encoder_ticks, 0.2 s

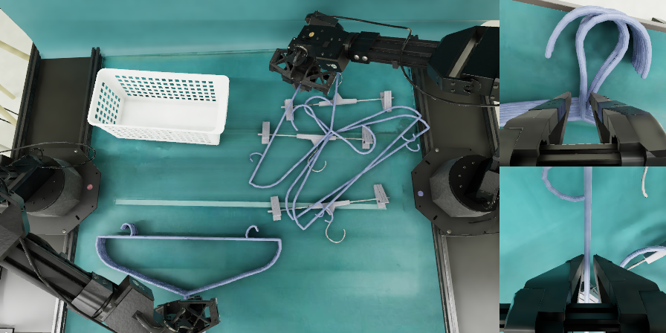R joints -34 28 3 -7 60 86, 270 -114 35, 8 -8 -99, -46 -89 3, 3. L joints -39 21 11 0 58 38, -261 146 52, 1 1 -100, -21 98 1, 15. Camera -144 5 799, 26 1 -97, 0 -100 -1
1660,2364,2085,1966,2730,3031,3,1603,2290,2176,2053,2709,2480,15

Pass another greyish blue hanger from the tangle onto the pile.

1661,2345,2069,1968,2767,3027,0,1605,2269,2162,2053,2746,2482,24
